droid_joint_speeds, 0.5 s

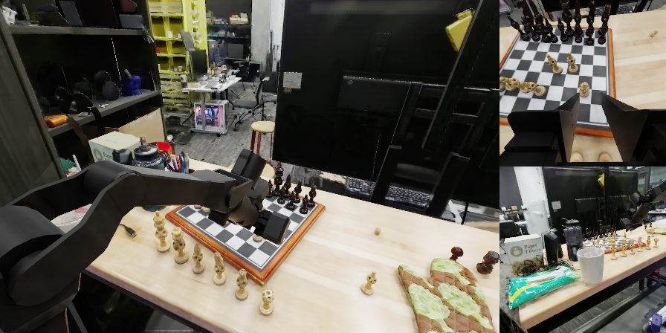R joints -9 101 69 -18 0 0, 458 -74 106, 63 -10 -77, -16 -99 0, 32. Camera 13 -218 524, 82 31 -48, 38 -93 4

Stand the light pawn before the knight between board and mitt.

[0.00, 0.07, 0.01, 0.07, -0.01, -0.01, 0.63]
